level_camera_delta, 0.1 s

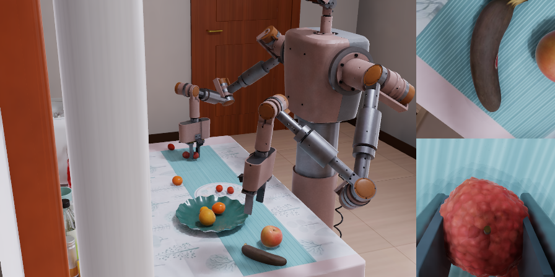R -58 854 2111, 0 100 0, -84 0 -55, 23. L 134 700 1351, -9 99 5, 47 0 88, 78. Camera 878, 0 35 94, 100 0 0

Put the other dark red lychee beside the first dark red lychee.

R501509501500500500495 L500500500500500500499
